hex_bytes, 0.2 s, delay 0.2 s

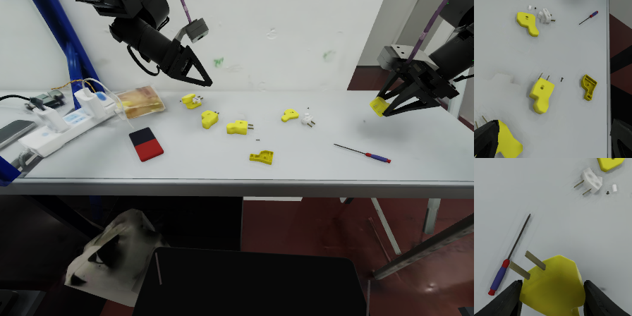R 318 229 374, -47 87 16, 10 -13 99, 43. L -77 204 441, 81 58 -12, 18 -43 -88, 83. Camera 338, -1 72 69, 100 2 0

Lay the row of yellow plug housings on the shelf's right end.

6EA83588084A6767F7A2279977581889B72C91C02B
